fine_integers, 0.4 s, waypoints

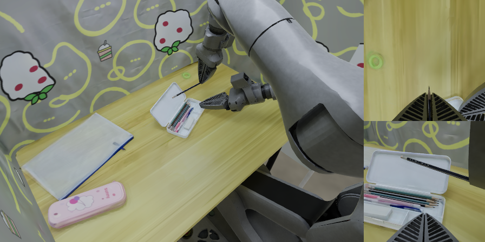R 525 -31 27, 70 55 -46, 62 -79 0, 0. L 582 -75 97, 19 0 -98, -98 -1 -19, 4. Camera 8 511 722, 53 -44 -73, -63 -77 1
52489,-3086,2739,-22933,-7970,-13990,0,58195,-7546,9739,-21282,21122,-2101,449

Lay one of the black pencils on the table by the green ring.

52421,-3161,2451,-23002,-7965,-13922,0,59284,-15783,9731,-16634,23948,-4184,75
